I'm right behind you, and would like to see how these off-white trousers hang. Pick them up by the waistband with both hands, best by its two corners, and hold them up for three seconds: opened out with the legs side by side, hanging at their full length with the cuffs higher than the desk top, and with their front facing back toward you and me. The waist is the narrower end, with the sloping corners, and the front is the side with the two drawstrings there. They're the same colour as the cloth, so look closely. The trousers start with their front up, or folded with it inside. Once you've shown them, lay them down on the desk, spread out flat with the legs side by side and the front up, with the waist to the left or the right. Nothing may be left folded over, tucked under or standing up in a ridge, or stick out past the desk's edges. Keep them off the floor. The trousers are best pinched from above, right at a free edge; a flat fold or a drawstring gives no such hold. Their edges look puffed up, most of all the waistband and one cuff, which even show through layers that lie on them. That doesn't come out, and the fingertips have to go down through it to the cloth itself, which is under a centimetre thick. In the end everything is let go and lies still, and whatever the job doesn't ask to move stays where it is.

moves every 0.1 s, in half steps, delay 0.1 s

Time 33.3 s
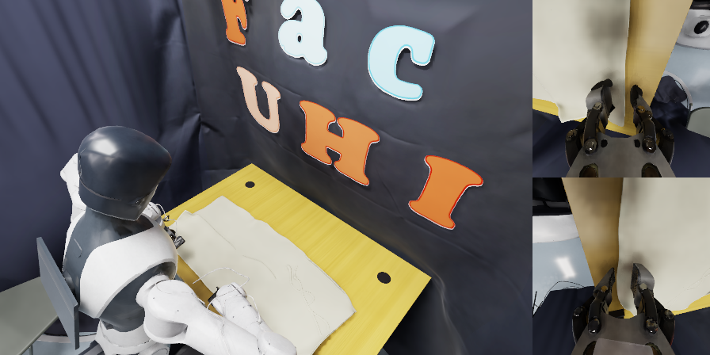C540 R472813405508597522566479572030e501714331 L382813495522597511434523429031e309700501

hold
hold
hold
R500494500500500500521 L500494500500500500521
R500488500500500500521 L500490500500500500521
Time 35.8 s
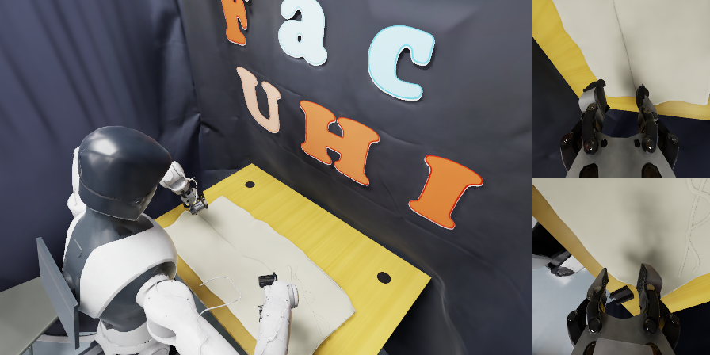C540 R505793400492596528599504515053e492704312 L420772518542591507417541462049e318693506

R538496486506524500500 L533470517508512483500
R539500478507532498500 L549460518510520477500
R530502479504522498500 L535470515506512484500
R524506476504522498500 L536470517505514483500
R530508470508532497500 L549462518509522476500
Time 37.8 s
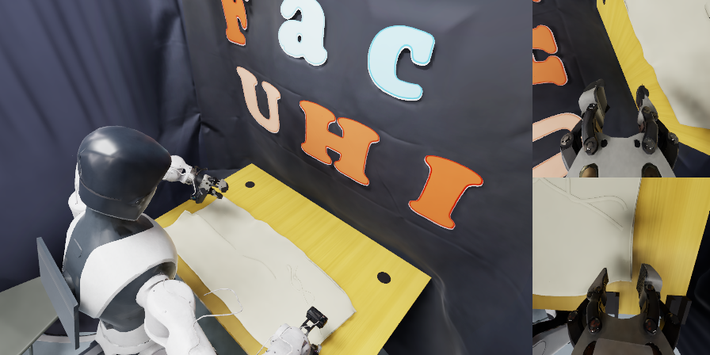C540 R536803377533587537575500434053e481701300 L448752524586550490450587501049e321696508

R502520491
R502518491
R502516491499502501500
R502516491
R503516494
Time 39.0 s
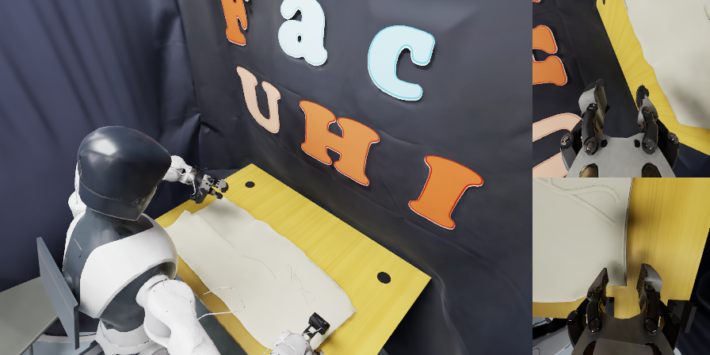C540 R538808375533587536574500433053e483702302 L448752524586550490450587501049e321696508

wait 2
R501506499
R503510497
R501514496
R500514497
R499514499
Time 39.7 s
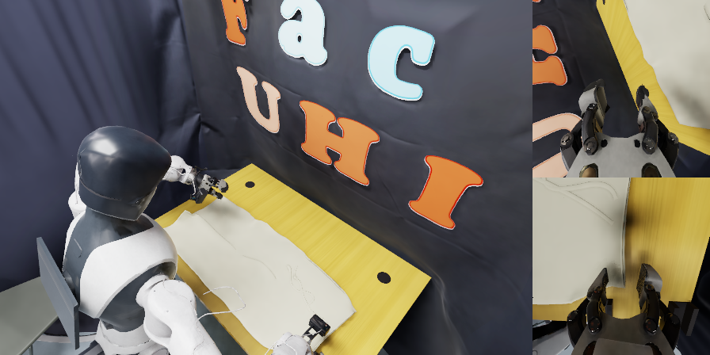C540 R538810374534587536574500432053e484702303 L448752524586550490450587501049e321696508

R497514500
R499514499
R499514499
R500514500
R500514500
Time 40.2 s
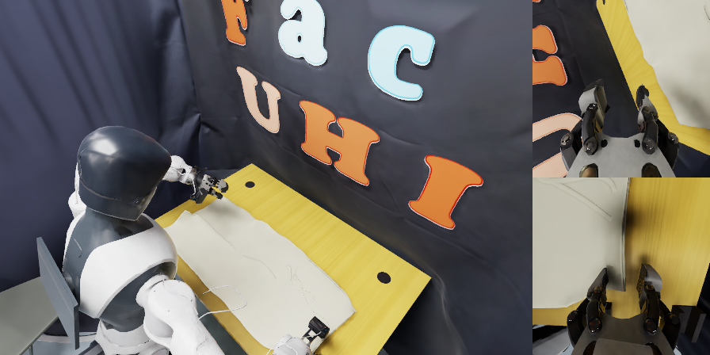C540 R538814374533587536574500432053e485703304 L448752524586550490450587501049e321696508

R500514500
R499514499
R500500500
R500500500500500500500
R500498500
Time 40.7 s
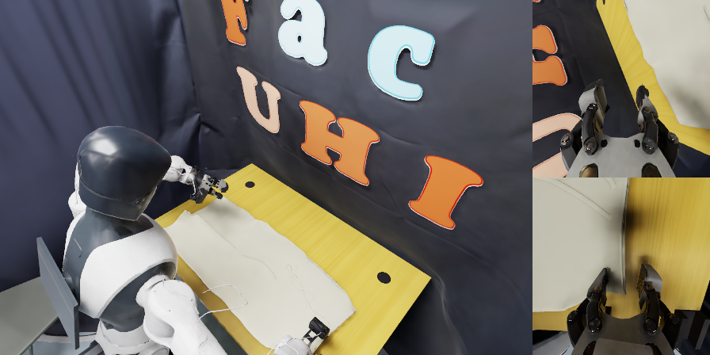C540 R538815374534587537574500432053e486704305 L448752524586550490450587501049e321696508

hold
hold
R499500499500500500460
R499500499500500500460
R503502494499500499460
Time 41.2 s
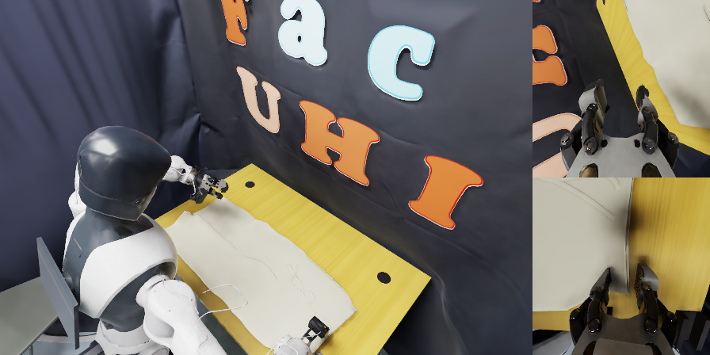C540 R538815375534586538574500433034e486704305 L448752524586550490450587501049e321696508

R498504496499500501475
R493504499499500501489
R494502500499500501491
R497502500499500501491
R497502500499500501491
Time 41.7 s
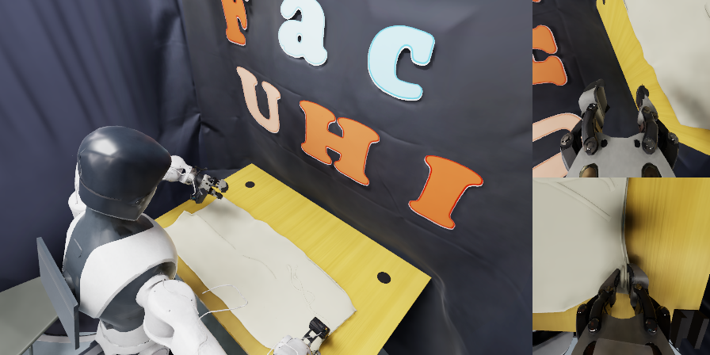C540 R539815374535586537573499432010e486704305 L448752524586550490450587501049e321696508

hold
hold
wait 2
R505476518497498494491 L521500486499506489500
R510454536492496490491 L543500474498514479500
R513448545494496489491 L540508471496514483500
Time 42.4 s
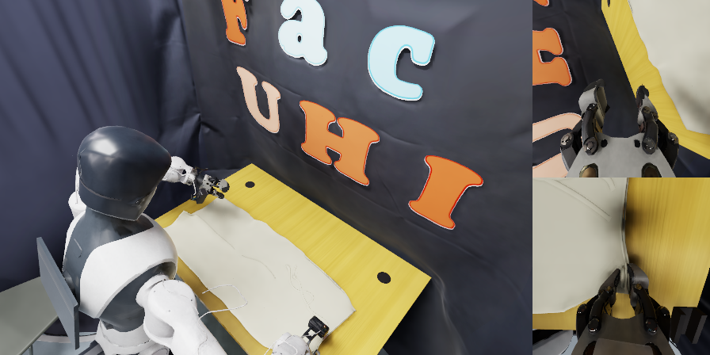C540 R538814375535587534574496433010e486704305 L451751522589544487456590502049e323697508

R511444548495496487491 L540510474498512482500
R502438551494494486491 L545506471498514479500
R501444550495492487491 L541510473496512483500
R497446548495492487491 L547510472496512483500
R492442547492492485491 L557510468496514478500
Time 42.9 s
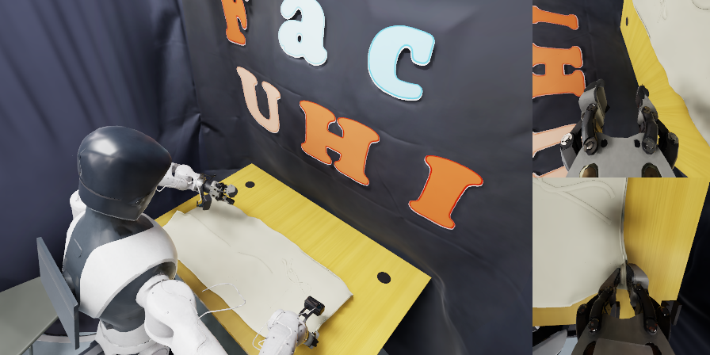C540 R538802385542586528576484437009e487704306 L461753515593528475473596505049e333702511

R491444549495490485491 L554510468496514480500
R489448547495490487491 L552514469497512486500
R489450542494492489491 L559512467497512486500e561550493
R489446547495490487491 L563514460495514485500e569556487
R494464530498494490491 L537510480495506490500
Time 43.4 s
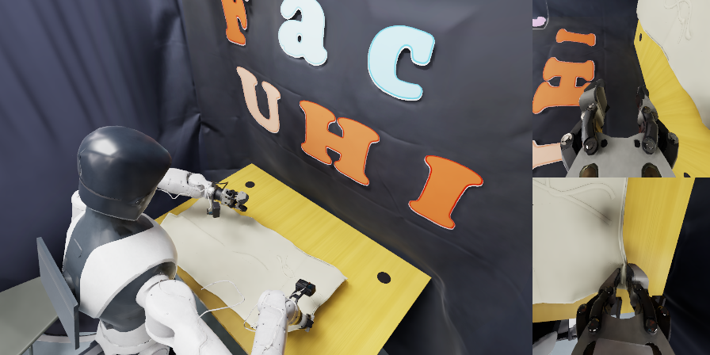C540 R535790394549584524578471444009e489704309 L475755506592512462489599504049e347711511

R489460533500492492491 L514506497
R483450539497490492491 L503498506
R484448545498490493491 L503496503
R481448545503490497491 L503496500
R477444544503488500491 L503496500
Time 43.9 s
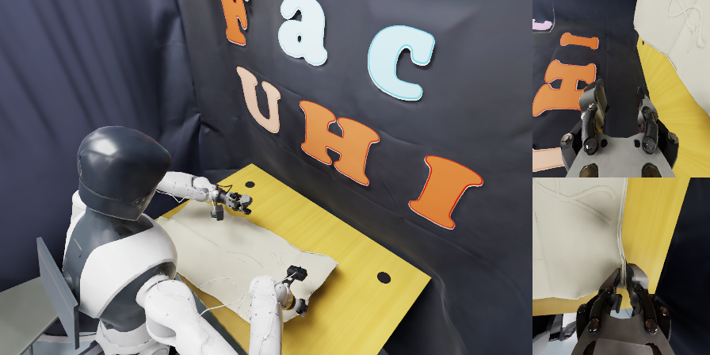C540 R530780402551582525580465451009e492704312 L478757505592509461491600503049e352715510

R479450541503488500491
R474452541504488501491
R471446544504486504491
R475450539504488504491
R475452539506488503491
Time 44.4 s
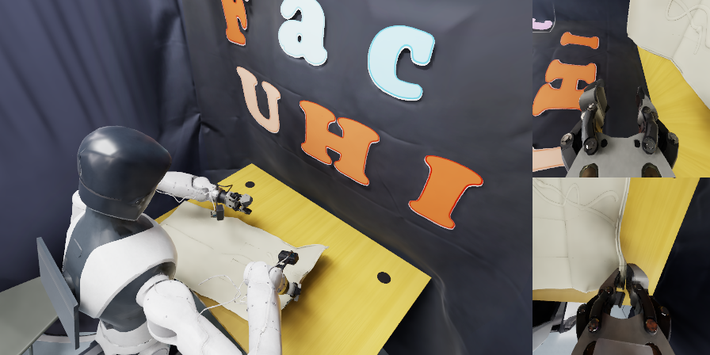C540 R523769411546583531586468459010e494703314 L478756505592509461491600503049e352715510

R469448542504488504491
R473452538504488504491
R469458542507488507491
R461462546508488510491
R467466543506488508491e512508522
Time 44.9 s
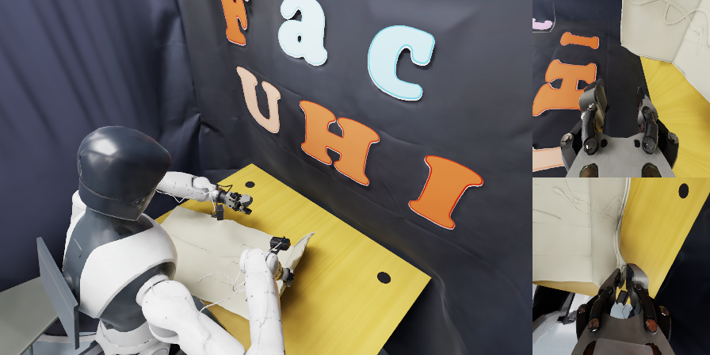C540 R515759420537585538591475467010e496702318 L478756504592509461491600503049e352715510

R462478541506490511491e512512525
R453492546508492518491
R458496540506492517491
R459498542506494517491
R455500543508494518491
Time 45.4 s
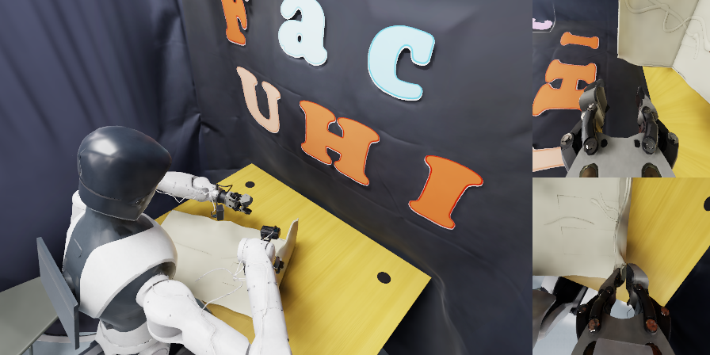C540 R503756430521587544596489474010e500704325 L478756504592509461491600503049e352715510

R458500540506494517491
R480498522505496510491
R485496519505498507491
R483496522505498510491
R481496524506496508491
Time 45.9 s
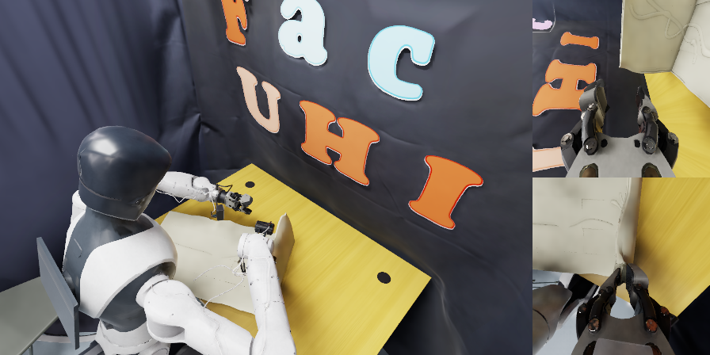C540 R494757437509588547598502478009e502705329 L478756504592509461491600503049e352715510

R487496520505498507491
R488496516503498506491
R492496515
R494496513504498504491
R492496515504500504491
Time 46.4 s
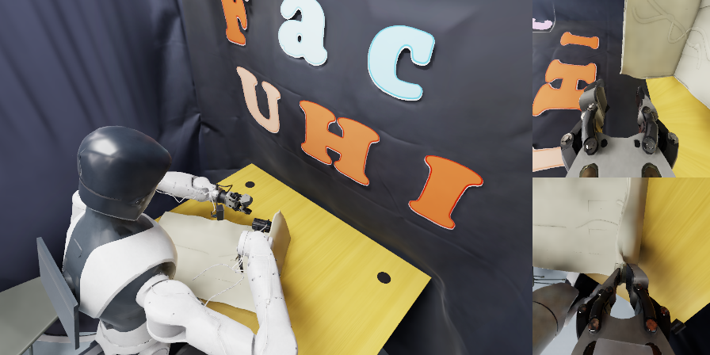C540 R490758440503587549598508481009e503706332 L478756504592509461491600503049e352715510

R494496513504500504491
R495496512
R500494508
R503494506
R504494504
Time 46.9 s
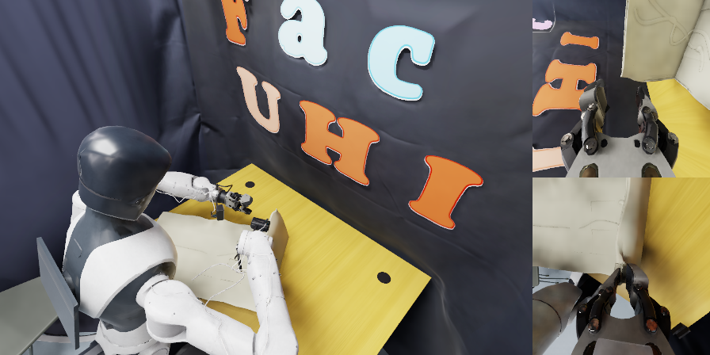C540 R488758441500587550598510482009e503706333 L478756504592509461491600503049e352715510

R506494505
R506494505
R503496503
R501496501
hold
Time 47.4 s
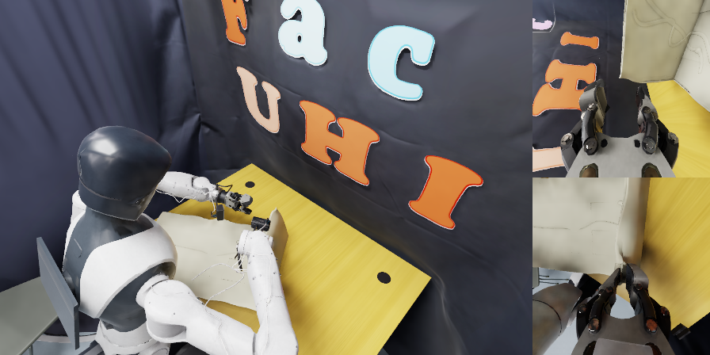C540 R489757442500586551598510482009e503706333 L478756504592509461491600503049e353715510

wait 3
L528506493500498500500
L556510486500494500500
L568512478500492500500
L567514480501492499500
L539512487
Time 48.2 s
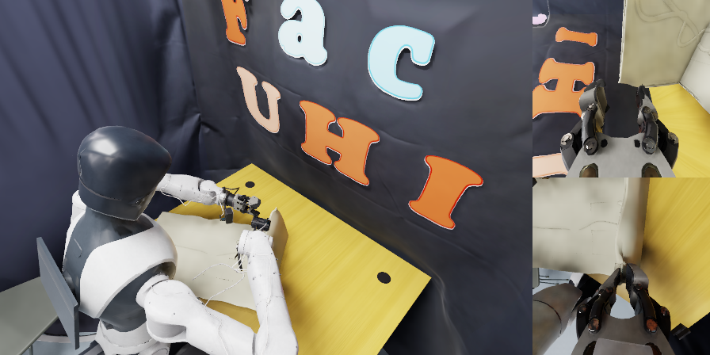C540 R489757442500586551598510482009e503706333 L489757502593509465492600503049e360717508

L534510490
L539508495
L543506488499498501500
L524504495
L518502498
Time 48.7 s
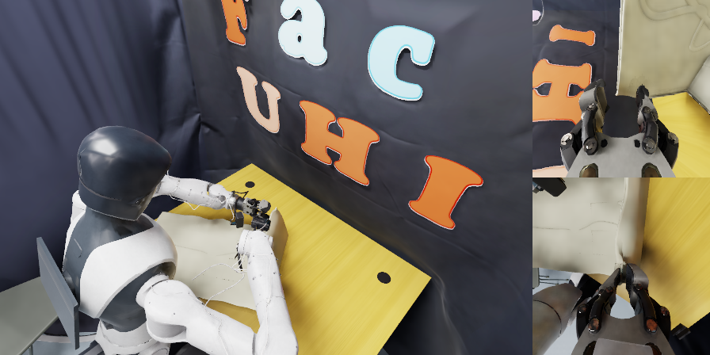C540 R489757442500586551598510482009e503706333 L499759499594509467492600502049e369720505

L520502499
L521500495
L517500496
L515500498
L515500498
